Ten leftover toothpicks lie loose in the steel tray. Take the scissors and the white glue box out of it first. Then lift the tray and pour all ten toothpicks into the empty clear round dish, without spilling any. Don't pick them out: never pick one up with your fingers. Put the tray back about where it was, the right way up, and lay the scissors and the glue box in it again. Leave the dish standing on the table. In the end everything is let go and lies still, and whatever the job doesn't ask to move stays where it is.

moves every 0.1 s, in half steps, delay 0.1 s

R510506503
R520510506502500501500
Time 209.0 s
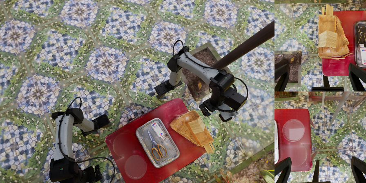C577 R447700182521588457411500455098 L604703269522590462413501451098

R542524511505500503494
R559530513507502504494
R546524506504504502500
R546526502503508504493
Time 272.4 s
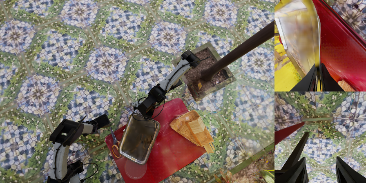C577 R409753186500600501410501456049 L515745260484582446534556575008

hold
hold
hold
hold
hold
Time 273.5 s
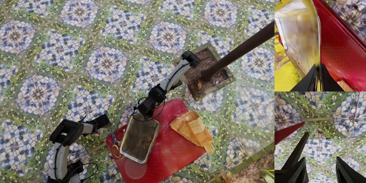C577 R409753186500600501410501456049 L515745260484583446532556576008

L502490501507502495492
L499486502509502491492
L500484500512502490492
L502484501513502489492
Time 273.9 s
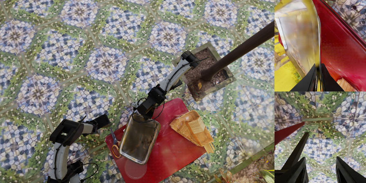C577 R409753186500600501410501456049 L514742259485584448533554578008

L504484502514502490492
L506486505515502488492
L506488505515502488492
L505490507516504486492
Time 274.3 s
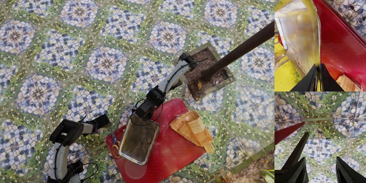C577 R409753186500600501410501456049 L513737258487587452534549580008

L506490505518504487492
L506490505518504487492
L508490506518504487492
L507492508517506484492
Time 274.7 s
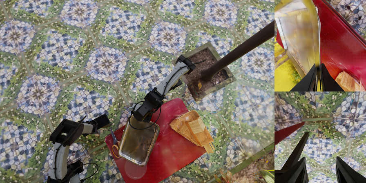C577 R409753186500600501410501456049 L512732256490590457534544583008

L506492510517506484492
L506492510520506483492
L509492509520506483492
L509492509520506483492
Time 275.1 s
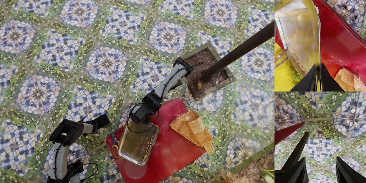C577 R409753186500600501410501456049 L511728254493592461536538585008

L511494510520506483492
L510494512520506483492
L506496510520504488492
L503498508518504491492
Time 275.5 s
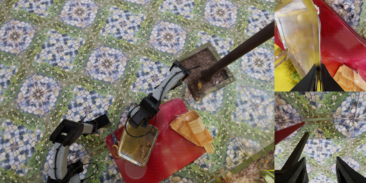C577 R409753186500600501410501456049 L509724252496594466537533587008

L494506503518500505492
L485510499517498515492
L471510496517490527492
L455504490517484536492
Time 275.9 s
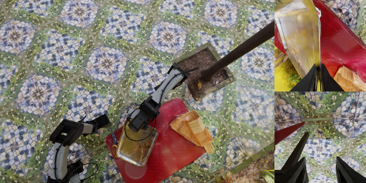C577 R409753186500600501410501456049 L508723250492595470533530589008

L439494486516476542492
L431486484515472544492
L427482484515468544492
L427480484515466544492
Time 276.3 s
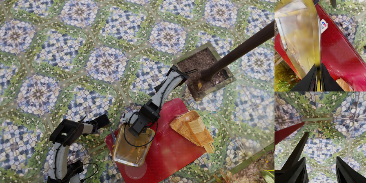C577 R409753186500600501410501456049 L501721247479594473516530594008

L430482484515464544492
L430482484515466544492
L431480480514466546492
L432478478511468544492
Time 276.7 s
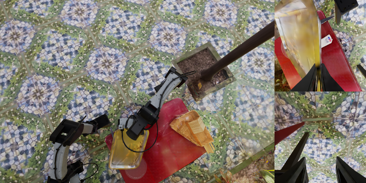C577 R409753186500600501410501456049 L493717243466590472491526596008

L446482483507478535492
L450484483506480532492
L455486483504482531492
L458488485503484529492
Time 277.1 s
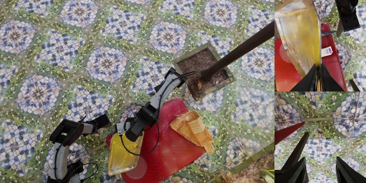C577 R409753186500600501410501456049 L487714240457584469471520594008

L463494490501488523492
L468498492502490522492
L469500495501492519492
L469498495501492521492
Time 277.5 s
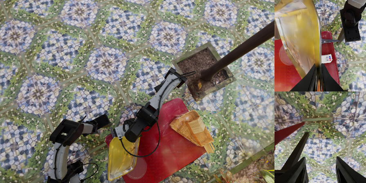C577 R409753186500600501410501456049 L484713237452580465460515590008

L469494495498492521492
L471494499499494520492
L474490502498496517492
L478486507495500513492
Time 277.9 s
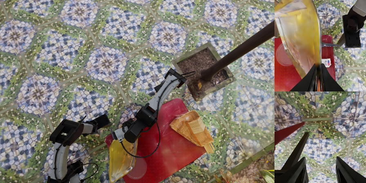C577 R409753186500600501410501456049 L483714235450578463452511587008

L479486509494504511492
L483488511494508508492
L485488512493508505492
L486488510493508505492
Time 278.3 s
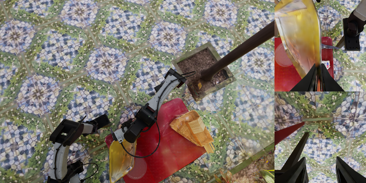C577 R409753186500600501410501456049 L482714234449577462449509585008

L486488513493508505492
L487488511493508505492
L487488511493508505492
L487488511493508505492
L487488511493510505492
L487488511493510505492
L489488512493508505492
L490486511493508505492
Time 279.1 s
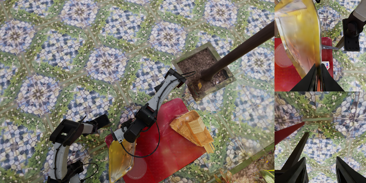C577 R409753186500600501410501456049 L481714234448576462449508585008

L490486511494508503492
L490484511494508503492
L491484509494508503492
L491484509494508503492
L491484509494508503492
L491484509494508503492
L491484509494508503492
L493484510494506503492
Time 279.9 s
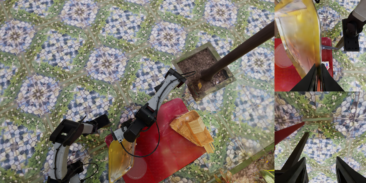C577 R409753186500600501410501456049 L481715234448576462449508586008

L495486506494506503492
L498492504495504502492
hold
L500506500
